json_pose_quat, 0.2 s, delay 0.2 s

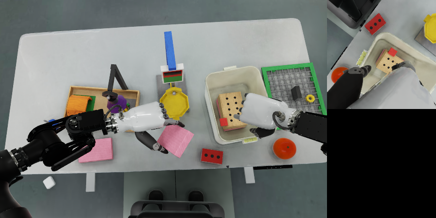R 342 -214 131, 3 14 -99, 75 65 11, 39, tips 31 95 226, 41 153 226, 11 109 168, -6 123 161, -22 138 155. L 302 10 120, -35 -70 -62, 82 -55 17, 73, tips -56 73 231, -64 169 224, -16 105 170, 1 120 164, 17 134 159. Camera 160 -10 869, 29 5 -96, 1 -100 -5
{"right": {"position": [0.342, -0.214, 0.131], "rotation": [0.017, -0.410, -0.909, -0.070], "gripper": 0.039, "thumb": [0.031, 0.095, 0.226], "index": [0.041, 0.153, 0.226], "middle": [0.011, 0.109, 0.168], "ring": [-0.006, 0.123, 0.161], "little": [-0.022, 0.138, 0.155]}, "left": {"position": [0.302, 0.010, 0.120], "rotation": [0.269, 0.811, 0.388, -0.345], "gripper": 0.073, "thumb": [-0.056, 0.073, 0.231], "index": [-0.064, 0.169, 0.224], "middle": [-0.016, 0.105, 0.170], "ring": [0.001, 0.120, 0.164], "little": [0.017, 0.134, 0.159]}}

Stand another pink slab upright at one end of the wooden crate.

{"right": {"position": [0.336, -0.188, 0.142], "rotation": [0.021, -0.389, -0.915, -0.103]}, "left": {"position": [0.301, 0.010, 0.118], "rotation": [0.267, 0.812, 0.388, -0.345], "gripper": 0.057, "index": [-0.064, 0.169, 0.223]}}
